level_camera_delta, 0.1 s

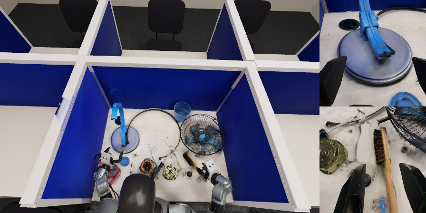R 243 937 147, -44 67 59, 87 15 47, 39. L -251 967 242, 29 32 90, 96 -6 -28, 82. Camera 1059, 1 87 49, 100 -1 0

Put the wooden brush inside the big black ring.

R504522494496495502499
